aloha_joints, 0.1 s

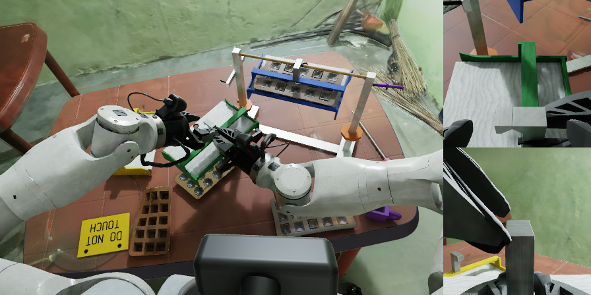R joints -11 -61 -25 -105 71 -24 -34, 461 139 209, 65 76 -3, 76 -65 0, 14. L joints -35 -12 37 -123 -94 33 3, 456 163 254, 59 -49 -64, -65 -76 -1, 59. Camera -4 -11 851, 54 17 -82, 9 -99 -14
[-0.603, -0.211, 0.651, -2.143, -1.641, 0.574, 0.050, 0.72, -0.188, -1.057, -0.428, -1.839, 1.232, -0.415, -0.589, 0.17]

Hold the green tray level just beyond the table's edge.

[-0.634, -0.158, 0.640, -2.167, -1.629, 0.624, 0.027, 0.72, -0.188, -1.057, -0.428, -1.839, 1.232, -0.416, -0.589, 0.00]
